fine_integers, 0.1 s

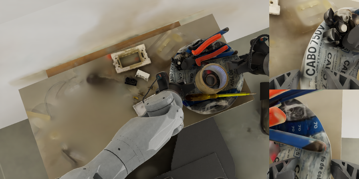R 349 -397 69, 48 31 -82, 11 -95 -29, 44. L 351 -187 66, 42 -38 -83, -8 -92 38, 31. Camera 119 40 1276, 21 -8 -97, -36 -93 0
34944,-39665,6946,-27318,-408,-7283,4439,35139,-18722,6643,26761,46,6095,3070

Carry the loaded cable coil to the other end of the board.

35195,-37547,5391,-26742,-578,-7289,399,35067,-20870,6391,26199,-86,6149,0
